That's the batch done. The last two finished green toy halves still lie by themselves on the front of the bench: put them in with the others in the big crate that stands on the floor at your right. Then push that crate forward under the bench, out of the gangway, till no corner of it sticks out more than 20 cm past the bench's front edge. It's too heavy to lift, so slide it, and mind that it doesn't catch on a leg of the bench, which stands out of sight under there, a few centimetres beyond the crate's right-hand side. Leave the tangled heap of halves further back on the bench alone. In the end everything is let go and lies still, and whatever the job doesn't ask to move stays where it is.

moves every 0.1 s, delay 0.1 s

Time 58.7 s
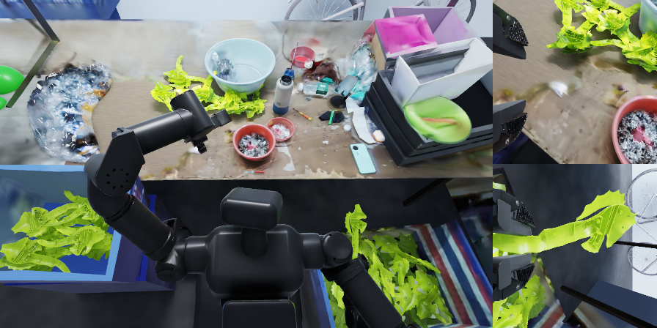C561 R636815306540554574591487460026e609706223 L453718398480587544551548429059e427632314

R514517477494506500490
R517519473493507499490
R511514481495505500490
R510515481495505500490
R513518476493506500490
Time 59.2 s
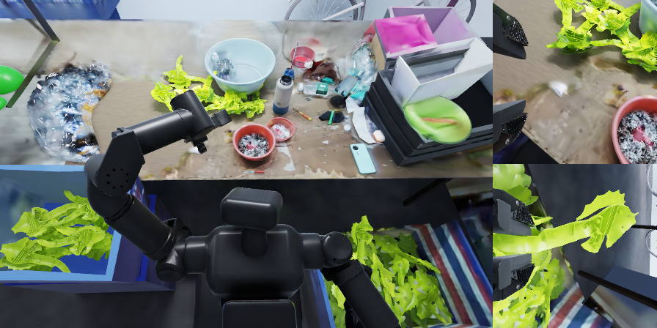C561 R642822296547561564586482453026e606707222 L453718398480587544551548429059e427632314

R515521470492507500490
R510514480495505500490
R510515480494505500490
R513518476493506500490
R516520472492507499490e494509499
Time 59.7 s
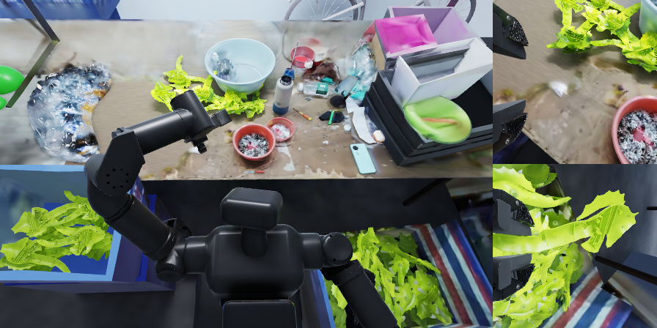C561 R649831284553567551581477446026e606709222 L453718398480587544551548429059e427632314

R511514481495505499490e493508498
R512513481495505499490
R515517477494506500490
R517520472492507500490
R512513481495505499490
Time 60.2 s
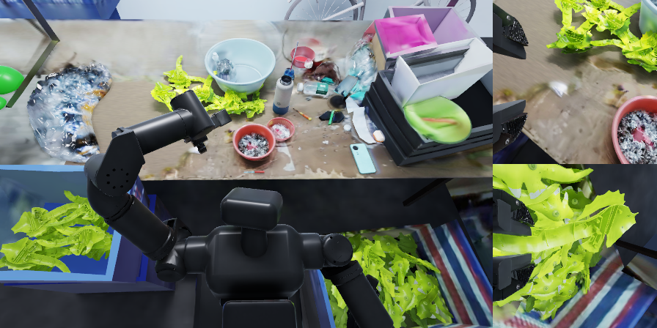C561 R656839272559572537575470440026e604714222 L453718398480587544551548429059e427632314

R512515484496505500490
R513522480495507501490
R515526477493507501490
R510518486496504500490
R509521491497505501490e495519506
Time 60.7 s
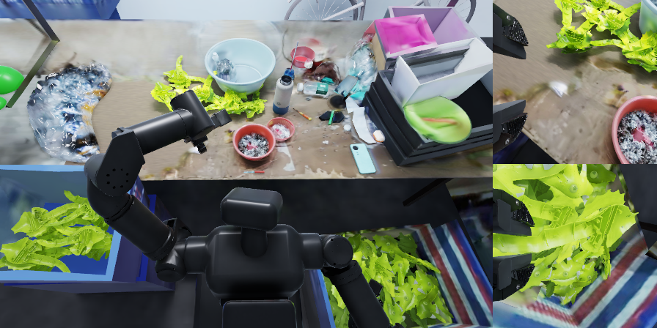C561 R662849263562575524568465436026e604720225 L453718398480587544551548429059e427632314

R508527491497506502490
R510525493498506502490
R508520494499505501490
R504512496499503500490
R502511497499502501490
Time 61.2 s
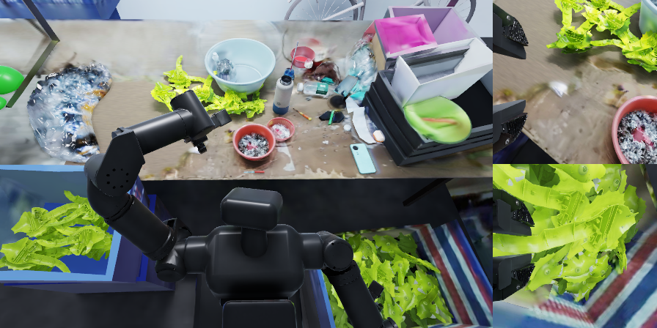C561 R666859259562577517563464431026e603730229 L453718398480587544551548429059e427632314

R502512497499502501490
R502511497499502501490
R501510498499502501490
R501508497
R501508498499501501490
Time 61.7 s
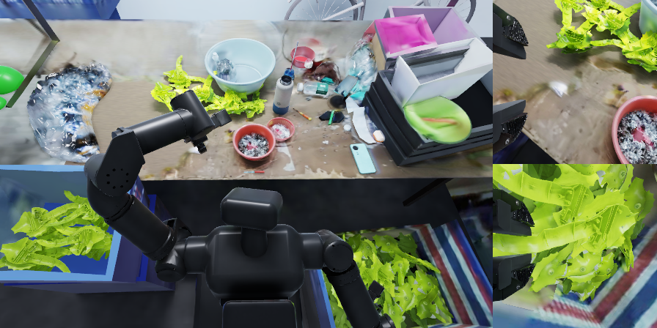C561 R668864258561578514561464429026e602734231 L453718398480587544551548429059e427632314

R500506497
R500506499500501501490
R500507498500502501490
R500505498
R499502499
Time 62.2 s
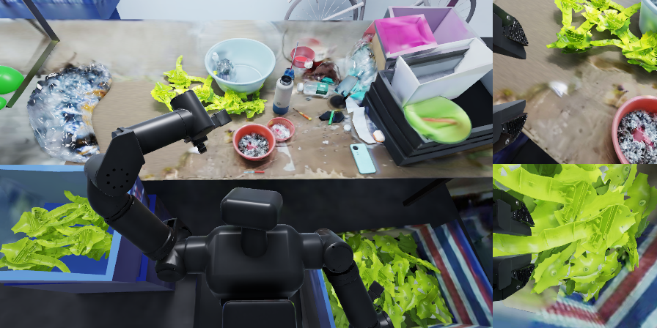C561 R669867258561579512560465428026e602737233 L453718398480587544551548429059e427632314

hold
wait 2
R499503499
R500506499
R499507500
R499504500
